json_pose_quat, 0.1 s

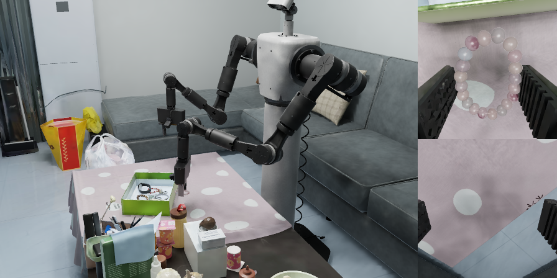R 465 -323 188, 1 0 -100, 72 -69 1, 80. L 541 120 88, 3 -2 -100, -47 -88 0, 44. Camera 984 1680 916, -32 -88 -34, -94 34 0
{"right": {"position": [0.465, -0.323, 0.188], "rotation": [0.003, 0.920, 0.391, 0.003], "gripper": 0.080}, "left": {"position": [0.541, 0.120, 0.088], "rotation": [0.005, 0.970, -0.244, 0.017], "gripper": 0.044}}

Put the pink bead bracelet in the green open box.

{"left": {"position": [0.562, 0.078, 0.121], "rotation": [0.014, 0.971, -0.235, 0.033], "gripper": 0.029}}
